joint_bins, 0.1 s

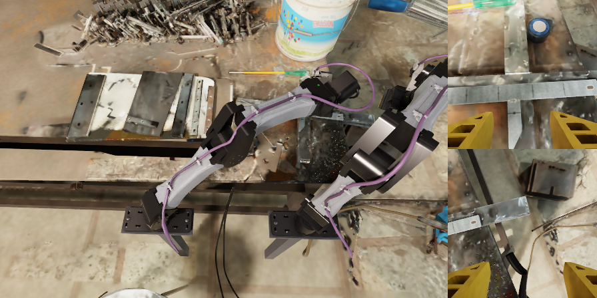R joints -45 93 85 -55 -11 -21, 299 -474 176, 45 -18 -87, -36 -93 1, 56. L joints -60 143 136 -52 -28 -43, 365 -254 103, 64 -16 -75, -18 -98 6, 43. Camera -197 25 803, 48 0 -88, 3 -100 1

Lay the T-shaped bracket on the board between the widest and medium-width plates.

128 129 129 127 128 127 155 128 131 133 125 128 127 116
